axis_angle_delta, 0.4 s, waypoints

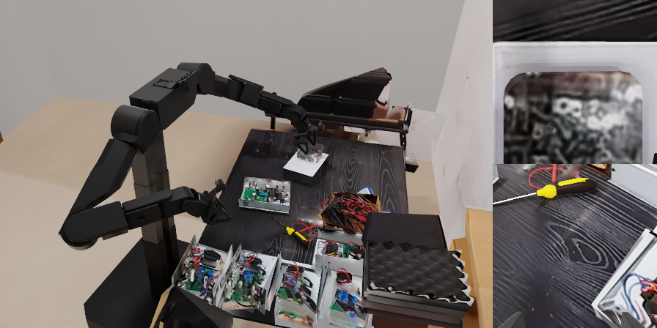R 417 -184 238, 55 56 -62, 71 -70 0, 49. L 512 531 106, 42 -5 -91, -10 -100 1, 86. Base. Camera 933 -1241 1244, -32 76 -56, 92 38 0

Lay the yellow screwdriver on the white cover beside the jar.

right position: 0.0 0.0 0.0; rotation: -0.50 0.15 -0.85 0.7; gripper: 5.0
left position: 0.8 -3.2 4.5; rotation: -0.06 -0.90 -0.42 2.0; gripper: 5.4
base: 0.0 0.0 0.0
